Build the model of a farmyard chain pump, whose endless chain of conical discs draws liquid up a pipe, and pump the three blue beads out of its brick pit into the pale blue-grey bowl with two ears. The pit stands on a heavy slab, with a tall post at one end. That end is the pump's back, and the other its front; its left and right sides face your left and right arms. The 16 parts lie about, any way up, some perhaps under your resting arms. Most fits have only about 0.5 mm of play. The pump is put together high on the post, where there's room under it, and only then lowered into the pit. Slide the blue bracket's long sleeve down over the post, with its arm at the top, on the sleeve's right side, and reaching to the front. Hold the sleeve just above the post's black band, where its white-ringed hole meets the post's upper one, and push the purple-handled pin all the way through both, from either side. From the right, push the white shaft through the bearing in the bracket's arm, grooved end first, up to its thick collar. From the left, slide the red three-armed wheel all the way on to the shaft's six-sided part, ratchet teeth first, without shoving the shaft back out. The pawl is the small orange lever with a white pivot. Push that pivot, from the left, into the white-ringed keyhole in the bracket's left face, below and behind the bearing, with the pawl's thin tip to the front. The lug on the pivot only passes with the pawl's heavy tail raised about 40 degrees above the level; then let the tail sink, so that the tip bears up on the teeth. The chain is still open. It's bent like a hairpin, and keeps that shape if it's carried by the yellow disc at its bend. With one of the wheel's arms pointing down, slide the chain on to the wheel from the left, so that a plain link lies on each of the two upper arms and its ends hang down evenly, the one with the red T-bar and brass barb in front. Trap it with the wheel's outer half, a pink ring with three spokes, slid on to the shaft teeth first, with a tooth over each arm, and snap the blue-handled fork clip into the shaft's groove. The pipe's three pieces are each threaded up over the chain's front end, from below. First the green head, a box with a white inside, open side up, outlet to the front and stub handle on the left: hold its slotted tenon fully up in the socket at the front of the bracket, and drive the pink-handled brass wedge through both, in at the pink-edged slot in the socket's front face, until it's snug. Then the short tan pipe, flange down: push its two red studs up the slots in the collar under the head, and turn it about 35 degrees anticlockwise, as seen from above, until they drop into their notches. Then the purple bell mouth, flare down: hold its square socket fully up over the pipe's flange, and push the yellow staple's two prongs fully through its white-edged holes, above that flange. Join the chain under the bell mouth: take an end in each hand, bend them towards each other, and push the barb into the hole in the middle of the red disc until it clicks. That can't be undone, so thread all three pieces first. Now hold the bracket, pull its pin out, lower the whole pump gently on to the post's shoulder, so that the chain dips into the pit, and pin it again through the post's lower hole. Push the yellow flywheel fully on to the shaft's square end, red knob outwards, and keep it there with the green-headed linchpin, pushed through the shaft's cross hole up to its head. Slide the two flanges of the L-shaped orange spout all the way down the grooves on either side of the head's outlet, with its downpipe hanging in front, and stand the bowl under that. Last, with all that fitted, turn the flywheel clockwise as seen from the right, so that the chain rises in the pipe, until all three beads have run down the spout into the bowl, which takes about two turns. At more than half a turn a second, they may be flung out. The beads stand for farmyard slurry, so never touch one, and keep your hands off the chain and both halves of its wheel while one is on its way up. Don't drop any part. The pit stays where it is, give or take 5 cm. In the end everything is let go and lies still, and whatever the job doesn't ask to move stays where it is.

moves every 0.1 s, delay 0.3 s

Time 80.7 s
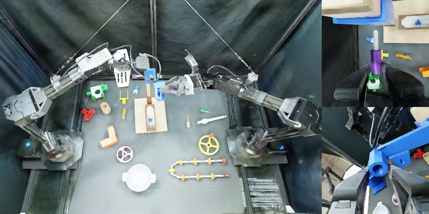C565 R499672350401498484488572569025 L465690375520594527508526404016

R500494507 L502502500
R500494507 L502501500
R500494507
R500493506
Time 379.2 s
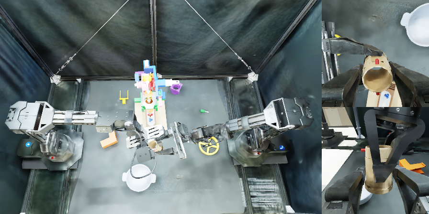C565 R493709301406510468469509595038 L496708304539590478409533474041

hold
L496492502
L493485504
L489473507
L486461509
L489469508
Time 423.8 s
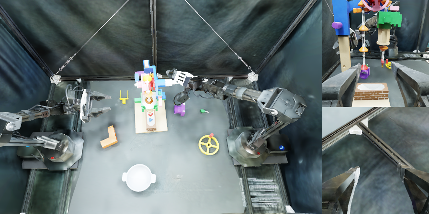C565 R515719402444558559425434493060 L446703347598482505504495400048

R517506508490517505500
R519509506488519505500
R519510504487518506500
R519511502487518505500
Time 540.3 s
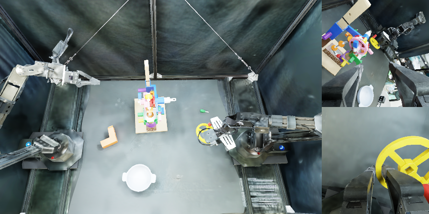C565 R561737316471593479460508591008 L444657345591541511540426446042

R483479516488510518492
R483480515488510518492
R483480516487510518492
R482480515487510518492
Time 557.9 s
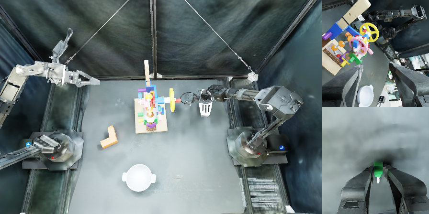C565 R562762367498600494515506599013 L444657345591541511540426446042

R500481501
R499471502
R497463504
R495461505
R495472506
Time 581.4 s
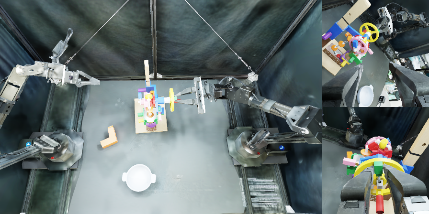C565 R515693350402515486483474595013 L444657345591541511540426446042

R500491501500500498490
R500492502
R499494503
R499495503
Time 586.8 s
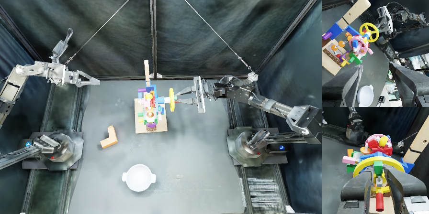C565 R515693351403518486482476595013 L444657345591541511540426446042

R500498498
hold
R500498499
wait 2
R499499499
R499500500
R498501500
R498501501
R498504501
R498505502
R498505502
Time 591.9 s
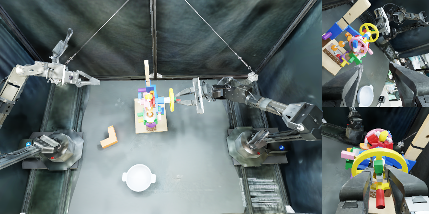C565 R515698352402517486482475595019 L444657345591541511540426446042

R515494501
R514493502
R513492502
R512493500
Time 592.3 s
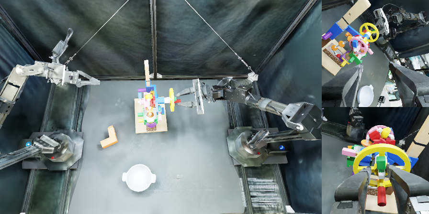C565 R516699352403518485481476595023 L444657345591541511540426446042

R513492502
R512493502
R510493501
R509493501
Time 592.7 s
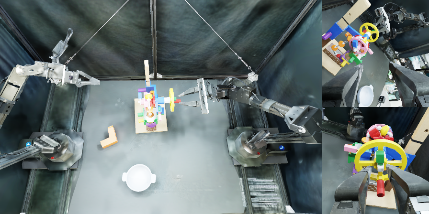C565 R520699352403518485481476595023 L444657345591541511540426446042

R509493501
R509494501
R506494501
R503495501
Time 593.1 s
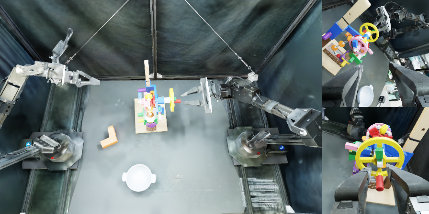C565 R524698353403518485481475595023 L444657345591541511540426446042

R501496501
R501495500
R501496501
R501496501
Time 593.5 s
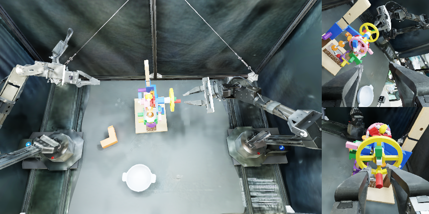C565 R526698353403517486481475595023 L444657345591541511540426446042

R501497501
R500497501
R500497500
R500498500
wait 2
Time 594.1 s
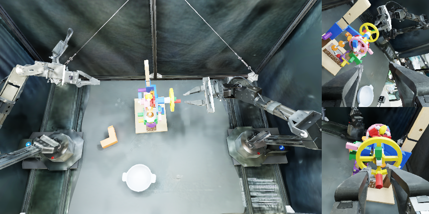C565 R526697353403517486482475595023 L444657345591541511540426446042

hold
R501495497497503504506 L498514494501503505500
R503489493494506509506 L496529490503505511500
R504490492494506509500 L496533487503506513500
R504491489494506509507 L496536486503506514500
R504491489494506510506 L495539486503507515500
R503492488495505509500 L496535487503506514500
R504492488494505510506 L495537488503506514500
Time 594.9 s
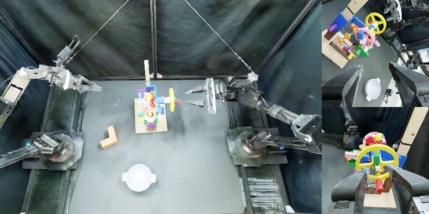C565 R527693352401507492491481598029 L443665342586551508545432442042

R504491489493506510506 L494540487503506515500
R504492490494506509500 L495535488503505514500
R504493490494506509507 L495536488503505514500
R504493489493506510506 L495538488504506515500
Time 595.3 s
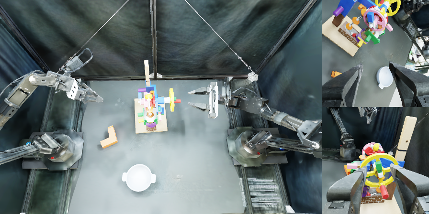C565 R529688349400494500501487599037 L442677338576565503551443436042

R504495490494506509500 L495535489504505514500
R501499493496503504500 L495537489504505514500
R500502497 L494540489504506516500
R499505499 L495537490503505514500
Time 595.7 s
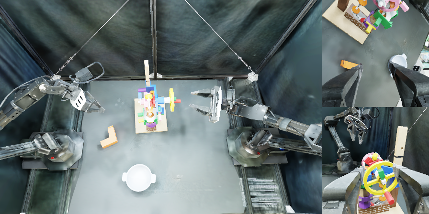C565 R530685347402483508509494599044 L441687334566575501555453431042

R499505497 L494538490504506515505
R498505498 L493539489504506516505
R498505497 L494536490504505514500
R498505497 L494537490504505514500
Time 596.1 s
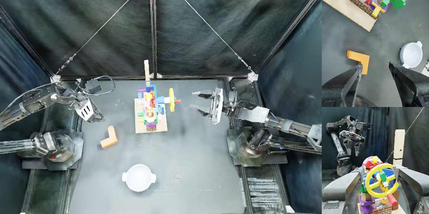C565 R531683345403478512513499599044 L439701329551586499556466425043

R498505498 L494539490504506515500
R499501499 L494535490504506514500
L494536489504506515500
L493538489505506516500
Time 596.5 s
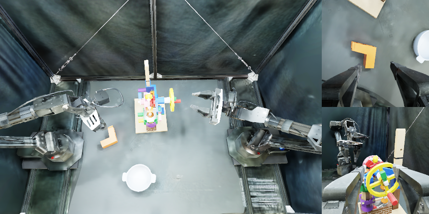C565 R531683345403479512513498599044 L438711325538593499556477421047

L493535490505506514500
L493535491505506514500
L493534492504505514500
L494531492504505513500
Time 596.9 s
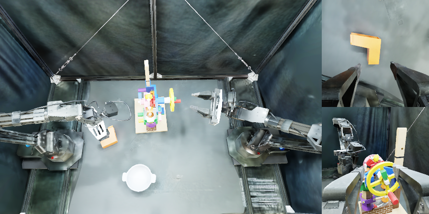C565 R531684345403480511512498599044 L437725320518598501552491415047

L494523495503504509500
L495519499503502505500
L494518501502500504500
L495517501502500503500
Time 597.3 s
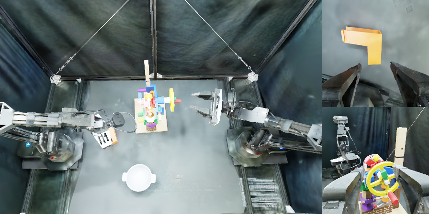C565 R531684345403480511512498599044 L436735316503600503547501412047

L496514501
L496512501
L496511502501500502500
L496510502
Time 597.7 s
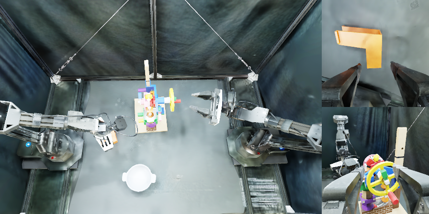C565 R531684345403480511512498599044 L435741316500600504546504411047

L495510501
L496509501501501502500
L496506502
L496504502
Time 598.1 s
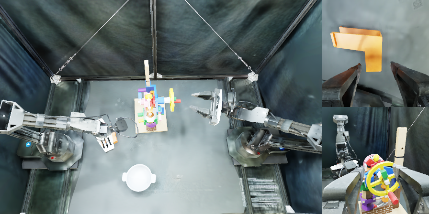C565 R531684345403480511512498599044 L435744316498600504545504411047

L496503502
L496502502
L496502501
L496502502
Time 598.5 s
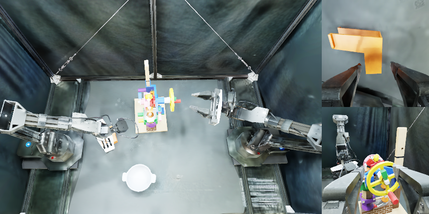C565 R531684345403480511512498599044 L435745316498600504545505411047

L497501501
hold
hold
hold
L499508501
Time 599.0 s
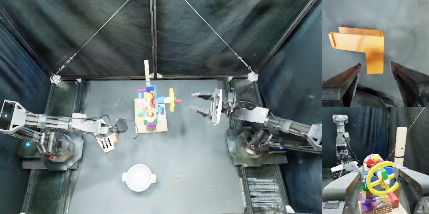C565 R531684345403480511512498599044 L434746316497600505544506411047

L498515501501499501500
L498518502
L498516501
L499515501
L499513501
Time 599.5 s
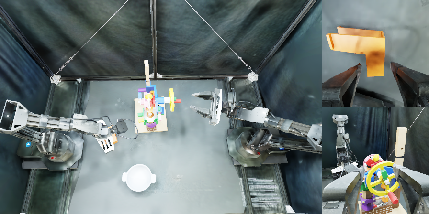C565 R531684345403480511512498599044 L434749316496600506544507411047

L499511501
L499510501
L499507501
L499507501
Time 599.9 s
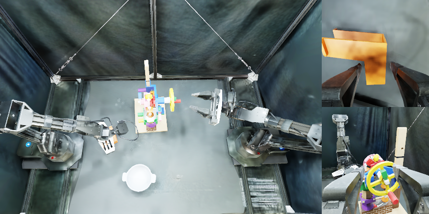C565 R531684345403480511512498599044 L434754316496600506544507411047

L499508501
L498506501
L499503501
L499502501
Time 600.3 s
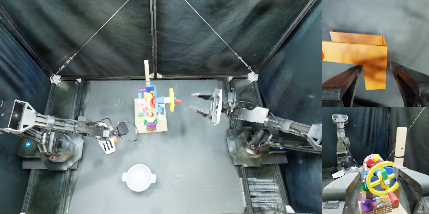C565 R531684345403480511512498599044 L434756316496600506544507410047

hold
hold
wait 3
L499500501500499501472
L500500500500500501472
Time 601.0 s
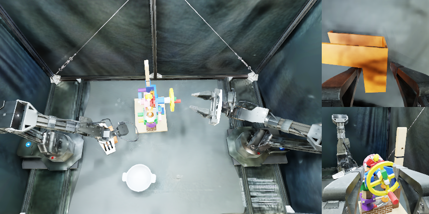C565 R531684345403480511512498599044 L434757316496600506544507411047

L500500500500500500484
L501499500500500500488
L500500500500500500488
L501499500500500500488
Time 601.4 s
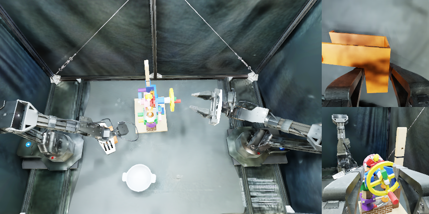C565 R531684345403480511512498599044 L433757317495600506545507411032

L500496500
L501492500
L502481500
L504471500
L505465500
L504463499
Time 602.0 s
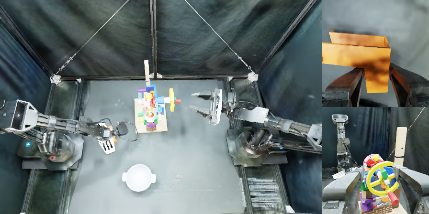C565 R531684345403480511512498599044 L432756317493600506545508411032

L504473500
L504485500
L504493500
L505495500
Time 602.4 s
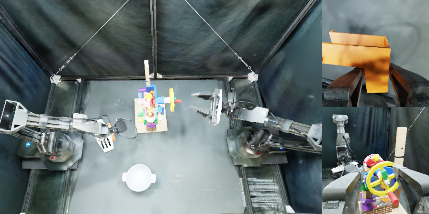C565 R531684345403480511512498599044 L432746317493600506545508411032

L505495500
L505496500
L504497500
L502498500
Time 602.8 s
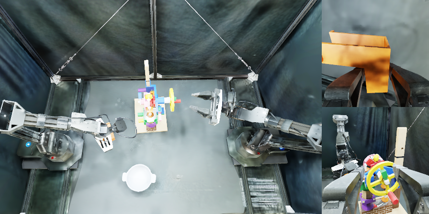C565 R531684345403480511512498599044 L432745317493600506545508411032

hold
hold
hold
hold
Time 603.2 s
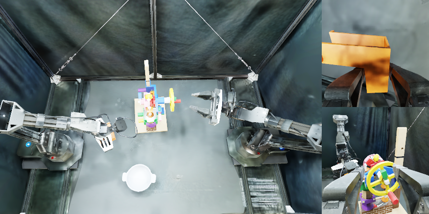C565 R531684345403480511512498599044 L433744317495600506545508411032

R503516498499500496500 L509501495498502495490
R506531498498500492500 L516501491497505491490
R508543498497500488500 L522501488497507488490
R506532499497500491500 L514502491498505492490
R506534498497500490500 L513501490498506492490
R507541497496499489500 L514502489498506490490
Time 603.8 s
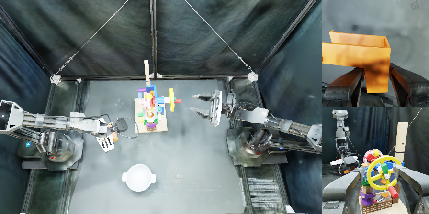C565 R532689344402484511512498599044 L437743316503600504542503409032

R509547497496499487500 L518501486497507488490
R507534498497500491500 L512501489498506492490
R504519497498500495500 L516499487498507489490
R502509497 L523497484498508485490
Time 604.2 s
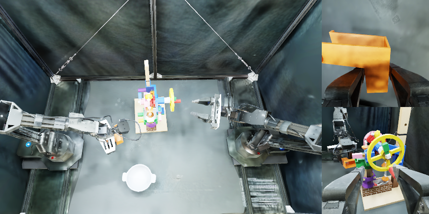C565 R534701344401496511511499599044 L444743313516599501536496407032

R501507497 L529492481498509481490
R501506497 L530490480498509479490
R502506497 L529487481499509479490
R501504498 L529484482500509479490
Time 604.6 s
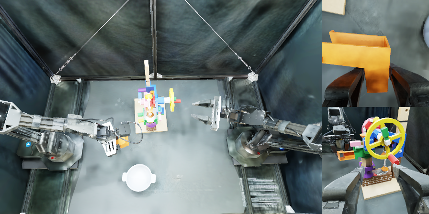C565 R535706344401501511511500599044 L451742310532595498527489404032

R500503497 L527481484501508478490
R500501498 L526479484501507478490
L524477486501505478490
L523474487502505478490
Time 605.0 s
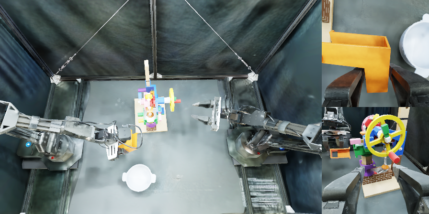C565 R536707344401502511511500599044 L462737305555583494513484402032

L520471490503504477490
L518469491504504477490
L516467493504502477490
L514466495505500477490
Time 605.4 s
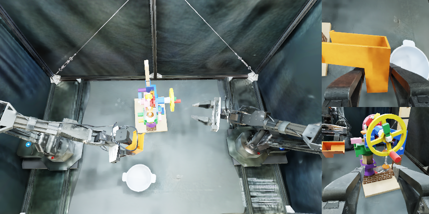C565 R536708343401503511511500599044 L472728301575565492503484401032

L510465498504498478490
L508465500503496478490
L506466506505495479490
L504466508506495479490
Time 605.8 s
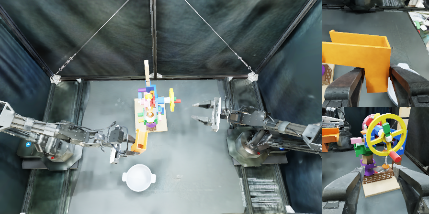C565 R536708343401503511511500599044 L478718300589545493496491400032

L509476516507493480490
L515484524507492480490
L519507525505494488490
L520523525502497495490
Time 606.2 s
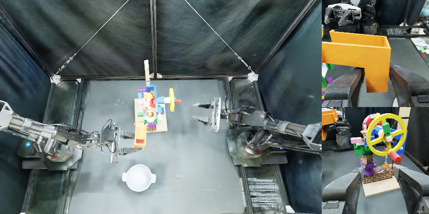C565 R536708343401503511511500599044 L482704303599516502502499400032

L519532522
L515525514
L511521509
L508520504499501500490
